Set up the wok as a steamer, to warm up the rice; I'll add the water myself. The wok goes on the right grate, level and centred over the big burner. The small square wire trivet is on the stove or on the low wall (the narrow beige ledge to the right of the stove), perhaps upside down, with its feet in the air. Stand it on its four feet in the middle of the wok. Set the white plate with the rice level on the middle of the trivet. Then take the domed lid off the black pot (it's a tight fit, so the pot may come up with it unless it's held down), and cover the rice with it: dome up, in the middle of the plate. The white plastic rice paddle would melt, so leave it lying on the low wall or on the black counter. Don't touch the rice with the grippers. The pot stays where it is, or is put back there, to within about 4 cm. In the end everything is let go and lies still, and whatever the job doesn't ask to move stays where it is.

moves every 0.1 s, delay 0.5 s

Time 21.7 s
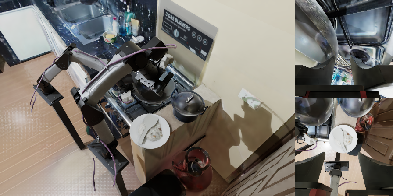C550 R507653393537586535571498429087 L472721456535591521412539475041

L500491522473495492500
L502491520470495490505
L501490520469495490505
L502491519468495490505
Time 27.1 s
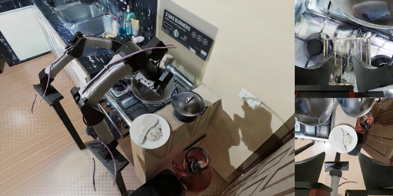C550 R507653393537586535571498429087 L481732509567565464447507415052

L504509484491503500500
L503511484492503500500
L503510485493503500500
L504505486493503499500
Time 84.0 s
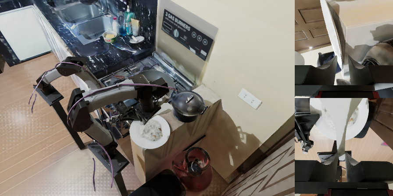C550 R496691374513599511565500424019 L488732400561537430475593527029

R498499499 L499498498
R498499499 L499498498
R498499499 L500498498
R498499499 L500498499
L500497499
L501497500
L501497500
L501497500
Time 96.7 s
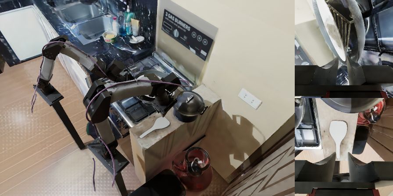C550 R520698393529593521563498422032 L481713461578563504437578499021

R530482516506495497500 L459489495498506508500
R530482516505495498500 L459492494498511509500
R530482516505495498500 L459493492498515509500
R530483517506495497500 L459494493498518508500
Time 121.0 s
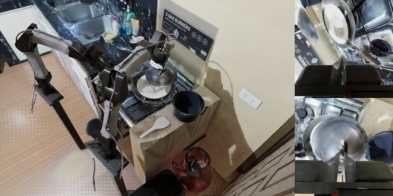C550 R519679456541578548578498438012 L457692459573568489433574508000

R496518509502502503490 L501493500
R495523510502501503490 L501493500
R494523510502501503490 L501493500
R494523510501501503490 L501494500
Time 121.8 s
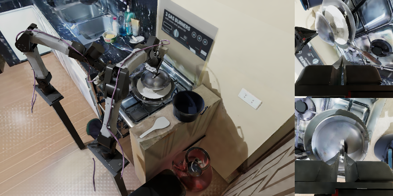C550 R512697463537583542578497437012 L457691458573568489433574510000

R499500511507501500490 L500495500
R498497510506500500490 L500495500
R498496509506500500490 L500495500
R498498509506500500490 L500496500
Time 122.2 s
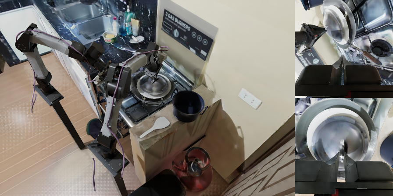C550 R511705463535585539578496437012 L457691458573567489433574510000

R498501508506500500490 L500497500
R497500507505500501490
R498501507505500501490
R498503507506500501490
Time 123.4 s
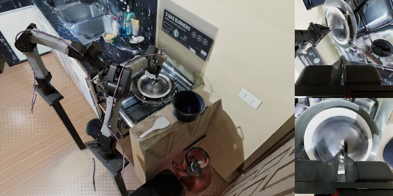C550 R512710465538583541577496437012 L457690458574567488434574510000

R496502505503500503490
R497502505504500502490
R496502505504500502490
R496502505503500503490
R496502505503500503490
R496502505504500502490
R499497503504500502514
R503492500505501502511
R505473503508501500522
R507454507511500499512
R505436504512500498507
R503418505514500497500
R502425508515499497500
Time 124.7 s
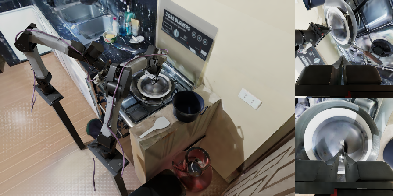C550 R512710465538583541577496437018 L457690458574567488434575510000

R496433499518499495500
R488447485518499495500
R483457477515499496500
R478454471519498494500
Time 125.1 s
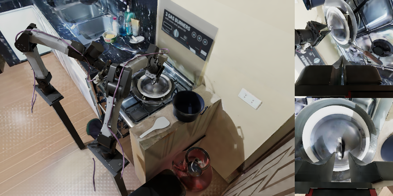C550 R512706463537584539577495436034 L457690458574567488434575510000

R474450468523498491500
R479458476518498494500
R488466490513498496500
R495483504508498499500
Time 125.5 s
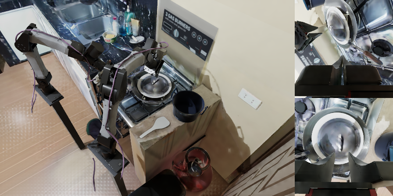C550 R511693459541579546577498436034 L457690458574567488434575510000

R495497505504498501500
R495498506504498501500
R495497506504498501500
R495497506504498501500
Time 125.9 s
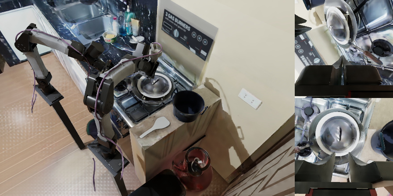C550 R505683449547567557577502436034 L457690458574567488434575510000

R496495507504498501500
R496495507505498501500
R496494507505498500500
R496493506505498500500
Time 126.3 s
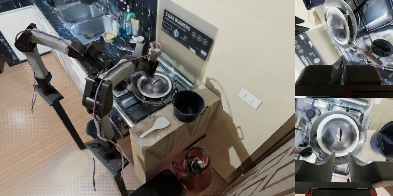C550 R505682448547567558577502436034 L457690458574567488434575510000

R496493506505498500500
R496493506505498500500
R496493506505498500500
R496492506505498500500
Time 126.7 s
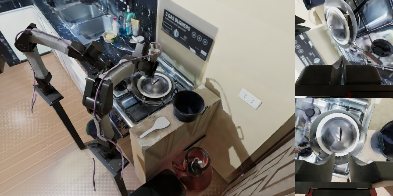C550 R505683448547567557577502436034 L457690458574567488434575510000

R496492507505498500500
R497492507505498500500
R497492507505498500500
R497492507505498500500 L500501500500500500540
R497492507505498500500 L500501500500500500540
R497492507505498500500 L500501500500500500526
R496493505504498501500
R496495503503498501500
R496495502503499501500
R496495502503499501500
R496496502503499501500
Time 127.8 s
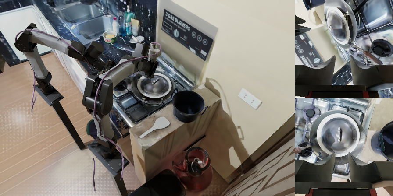C550 R505683449547566558577502436034 L457690458574567488434575510039

R497496502
R497496501
R497495501
R497495501
R497495501
R497495501
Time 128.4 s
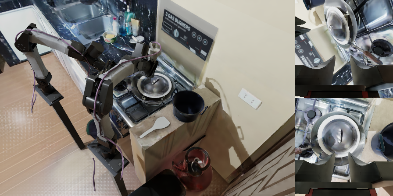C550 R505683450547566559577502436034 L457690458574567488434575510039

R497495501
R497495501
R498495500
R499495500
R499495500
R499495500
R499495499
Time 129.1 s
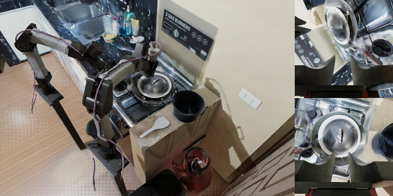C550 R505683450546566560578503437034 L457690458574567488434575510039

R499495499
R499495499
R500495499
R500495500
R500496500
R500497500
R500497500
R500497500
R500497500
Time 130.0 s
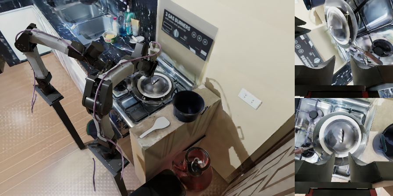C550 R504682450546565560578504437034 L457690458574566488434575510039

done
